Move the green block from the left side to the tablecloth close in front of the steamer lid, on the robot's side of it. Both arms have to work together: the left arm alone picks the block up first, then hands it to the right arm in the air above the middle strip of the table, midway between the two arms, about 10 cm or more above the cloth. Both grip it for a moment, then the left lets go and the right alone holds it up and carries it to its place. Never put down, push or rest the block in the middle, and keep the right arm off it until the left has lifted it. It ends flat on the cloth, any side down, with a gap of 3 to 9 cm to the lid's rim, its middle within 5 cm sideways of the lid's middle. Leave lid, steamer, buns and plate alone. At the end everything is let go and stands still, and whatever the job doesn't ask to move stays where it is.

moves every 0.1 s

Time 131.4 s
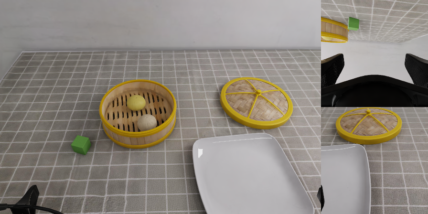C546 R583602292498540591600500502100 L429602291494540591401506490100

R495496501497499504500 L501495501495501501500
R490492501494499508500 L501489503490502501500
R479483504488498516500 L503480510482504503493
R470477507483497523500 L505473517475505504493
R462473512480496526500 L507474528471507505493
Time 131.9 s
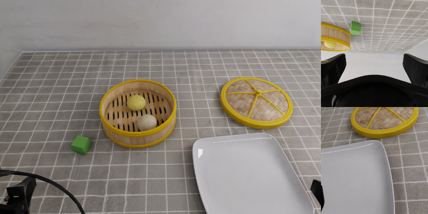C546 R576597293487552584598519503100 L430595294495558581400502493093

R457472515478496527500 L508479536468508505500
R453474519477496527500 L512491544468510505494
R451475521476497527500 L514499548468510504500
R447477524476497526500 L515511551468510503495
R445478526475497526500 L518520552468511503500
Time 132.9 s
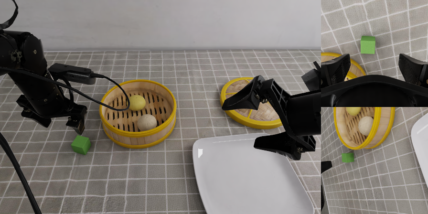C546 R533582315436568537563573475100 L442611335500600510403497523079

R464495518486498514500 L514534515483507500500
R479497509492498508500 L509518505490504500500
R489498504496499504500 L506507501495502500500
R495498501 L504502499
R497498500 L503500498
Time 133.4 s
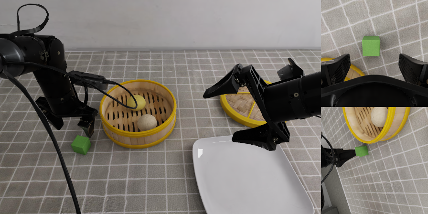C546 R526582318430565531557576469100 L444617338499600500404499527079

R498498501 L502501498
R498498501 L502501498
L502501498
L502500499
hold
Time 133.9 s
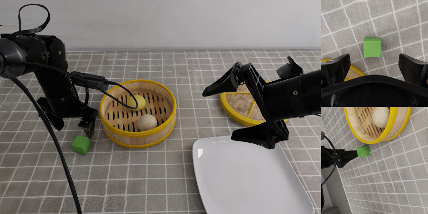C546 R526581318430565531557576469100 L444618337499600498404500528079

hold
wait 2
L501510497500499500500
L502520494500497500500
L502529494500497500500
L501534497501497500500
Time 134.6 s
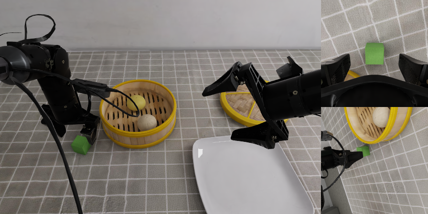C546 R526581318430564531557576469100 L445623335499600496404500527079

L500528500501497500493
L500522501502498500493
L500513501502498500476
L500508501501499500479
R499501501498501501500 L500505500501499500460
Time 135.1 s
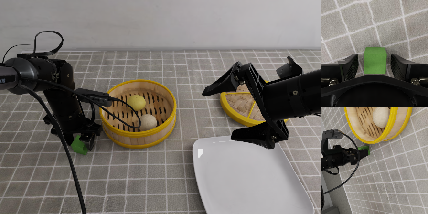C546 R526581318430564531557576469100 L445629335499600497403500526046

R498502502496503501500 L500504500501499500462
R497503503491506503495 L500503500501499500476
R496504503487509504495 L500503500501499500485
R495505504483512504495 L502490499501498499485
R494506504481513504500 L503478499501498498485
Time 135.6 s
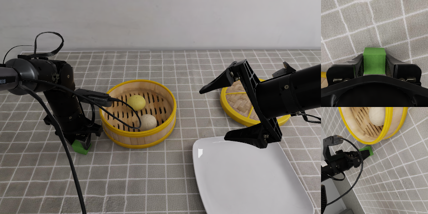C546 R524582320430565528548573452094 L445629335500600498403500525031

R495506504480514504500 L518458497502497491490
R496507503479515504500 L531440495503497484490
R497507503479515504494 L548437493505496477490
R496506503479515505494 L559441491506496474490
R496506503479514505495 L566452489506496472490
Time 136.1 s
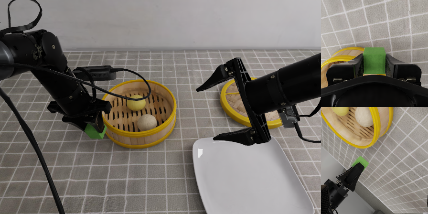C546 R521585321430568524530557424088 L461609333525597505405524519031

R496506503479514504500 L569459488506496471490
R496506504479514504500 L572467487506495471490
R496507504479515504500 L574472489507495471490
R496507503481513504494 L575477490507495473490
R496506503483512504494 L574481491507495475490
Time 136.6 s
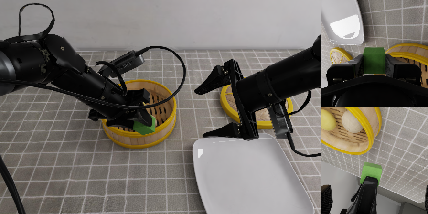C546 R519587323430569518510535407083 L492599327559580513420558514031

R496505502488508503494 L559486494506496481490
R497503502491506502500 L544489496505497487490
R498502501495504501500 L523491500504498493490
R499501500497502501500 L510494501503499497490
L502497502
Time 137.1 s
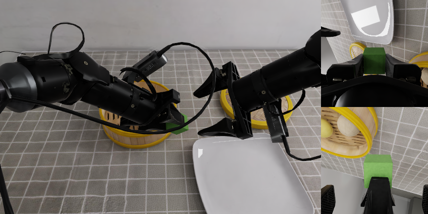C546 R518588324429569516503526404079 L506596326569570518428568514031

L501498501
L500498501
L500498501
L500498500
hold
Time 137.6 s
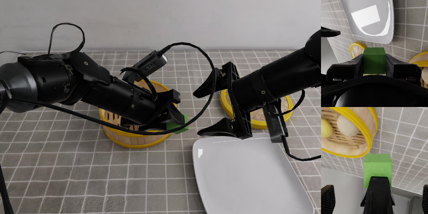C546 R518588324429569516503526404079 L506596326569569519428568515031

hold
hold
hold
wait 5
R493510503500499499500
R486519506
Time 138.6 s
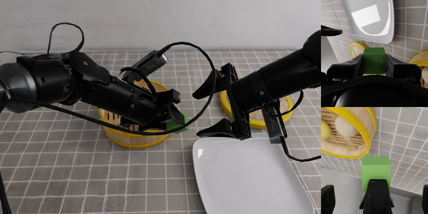C546 R517590323429569514504524403079 L506596326570569519428568515031

R478525509502499499500
R474527512503500499500
R479522511504500499494
R484516509503500500494
R491507507504500500486
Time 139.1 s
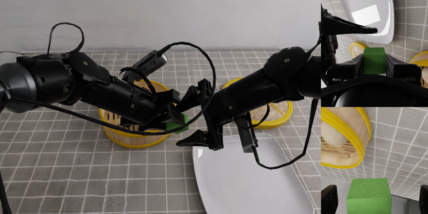C546 R508600325430570513505523403071 L506596326570569519428568515031

R496501506503500500489
R499498506503500500485
R500498505503500500489
R500498505503500500486
R500498505503500500491
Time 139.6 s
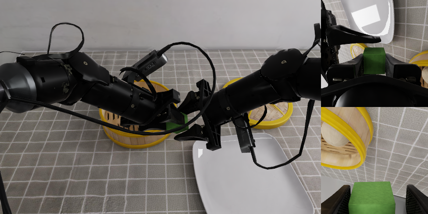C546 R507600325429570513505524403047 L506596326570569519428568515031

R500498504503500500466
R500498503502500500470
R500499501501500500483
R500499500500500500485
R500499500500500500485
R500499500500500500485
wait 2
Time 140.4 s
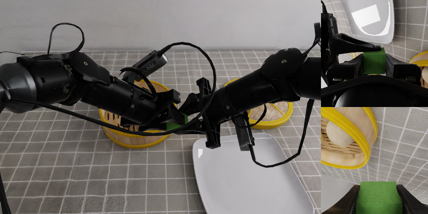C546 R508600327430569515505526404031 L506596326570569519428568515031

L500499500500500500530
L499499500500500500530
L494494499500500500520
L489489497
R510501500500500499490 L479479493
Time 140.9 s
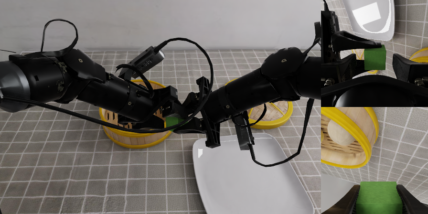C546 R507599327429569516505526404031 L504593326570568521429568515059

R520501502499500498490 L470472489
R542502504497501492490 L467471486
R560504503496501486490 L468473486
R575506504493502479490 L476479489
R581505505492503475490 L483484492
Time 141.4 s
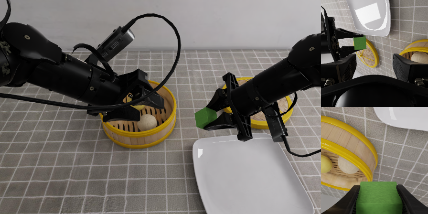C546 R527601330442580514506522403031 L492582322570568521429568515059

R584507505490505473490 L491490495
R584509504490505471490 L496495497
R584512504490505471490 L498498499
R585517504489505471490 L499498499
R584523504489505473490 L499498499
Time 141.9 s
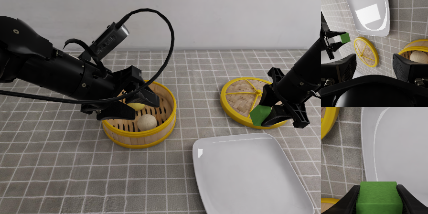C546 R561604334477597507506508401031 L491581321570569520429568515059

R582526504490505474490
R568531503492504480490
R555533502494503486490
R535530501496501493490
R521528499498500497490
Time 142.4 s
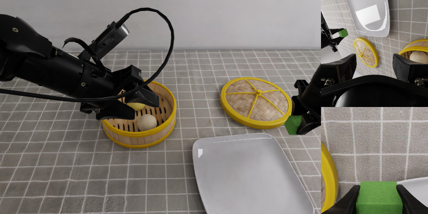C546 R583614336498600499502499400031 L491580321570569520428568515059

R510520497
R506512496
R504507496
R504505495
R504505495
R504506495
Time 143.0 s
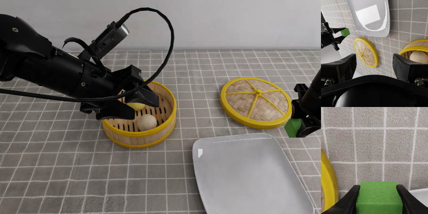C546 R585617336499600500502500400031 L491580321570569520428568515059

R503505496
R502503497
hold
hold
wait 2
R501511500
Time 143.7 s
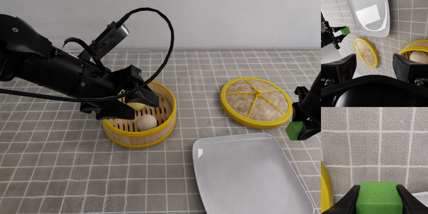C546 R585619335499600498503498400031 L491580321570569520428568515059

R502522499
R502530499
R501533500
R500526501
R500520501
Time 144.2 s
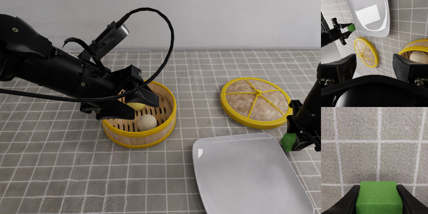C546 R586630334499600498503498400031 L491580321570569520428568515059

R500511501
R499506501
R499503501
R499502500
hold
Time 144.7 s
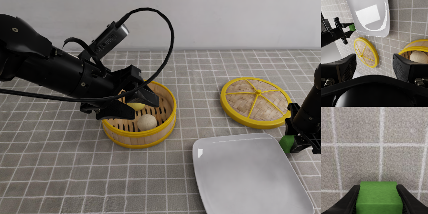C546 R586632335500600499503499400031 L491580321570569520428568515059

hold
R499501500500500500536
R499500500500500500536
R499495500500500500526
R499490500500500500507
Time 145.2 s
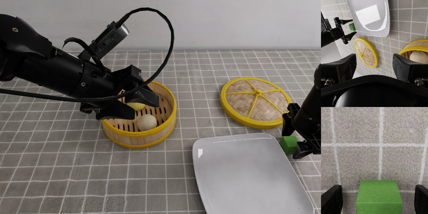C546 R586632334500600498503498400065 L491580321570569520428568515059

R499477500
R499464499
R499450496
R499444492
R500454488
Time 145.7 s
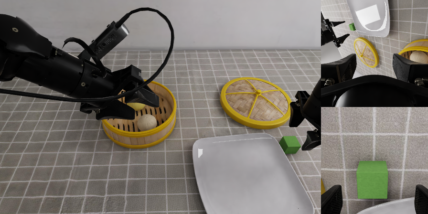C546 R586618332499600498503498400065 L491580321570569520428568515059

R500465486
R500480491
R500488495
R500494498
R500495499
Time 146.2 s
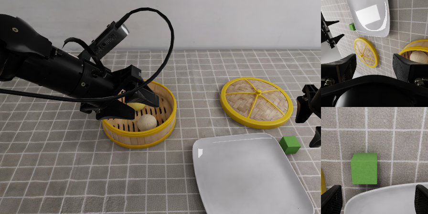C546 R586613330499600499503499400065 L491580321570569520428568515059

R500495499
R500495499
R500495499
R500496500
R500497501
R500498501
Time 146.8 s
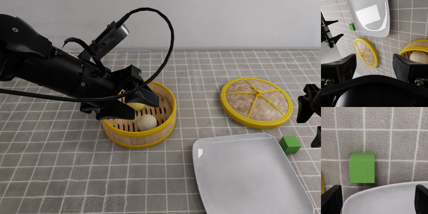C546 R586611329499600498503498400065 L491580321570569520428568515059

hold
hold
hold
hold
hold
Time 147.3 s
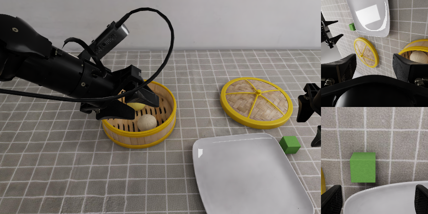C546 R586611330500600499503499400065 L491580321570569520428568515059

hold
hold
hold
hold
hold
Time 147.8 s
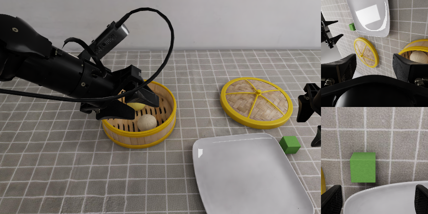C546 R586611330500600499503499400065 L491580321570569520428568515059

hold
hold
hold
hold
hold
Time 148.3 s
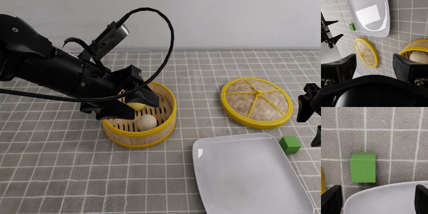C546 R586611330500600499503499400065 L491580321570569520428568515059

done
